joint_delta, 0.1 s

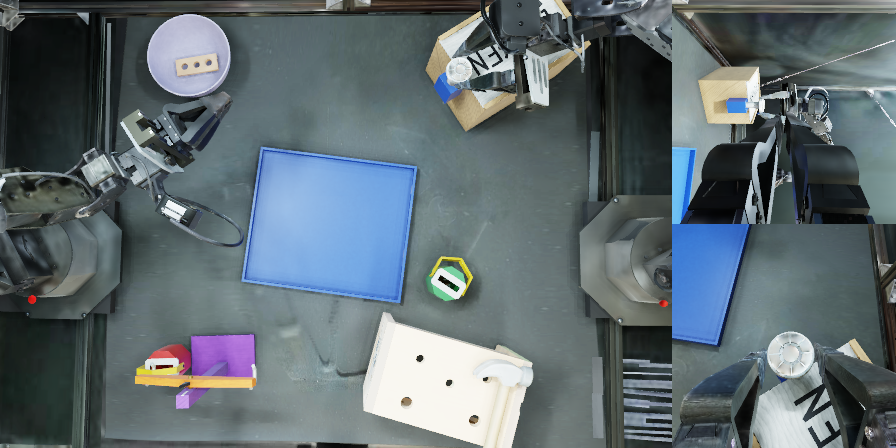R joints -61 -2 31 58 53 -99, 259 -158 161, -6 75 -66, 100 8 1, 34. L joints 31 -17 70 -2 -54 91, 196 157 220, 52 -85 0, 1 0 100, 0. Camera 0 -8 853, 7 3 -100, 1 -100 -3

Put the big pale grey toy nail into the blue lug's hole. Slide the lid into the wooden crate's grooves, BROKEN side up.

R499507509511492483489
